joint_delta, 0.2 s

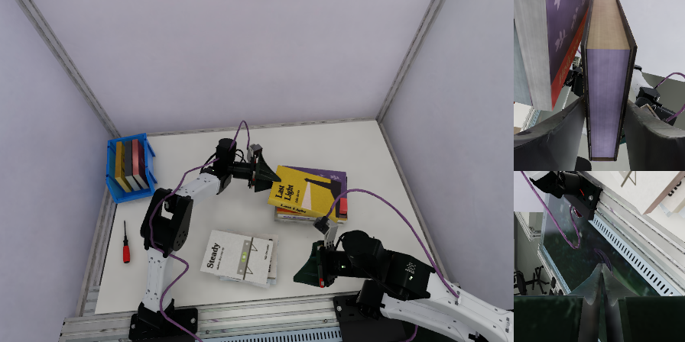R joints 57 32 41 -38 -14 54, 60 -84 227, 25 84 -48, 34 -54 -77, 0. L joints -27 127 88 14 69 -75, 368 -66 176, -13 -98 -15, 14 -17 98, 32. Camera -101 14 976, 54 -2 -84, -7 -100 -2

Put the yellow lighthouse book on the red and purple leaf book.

L484514522629416459468
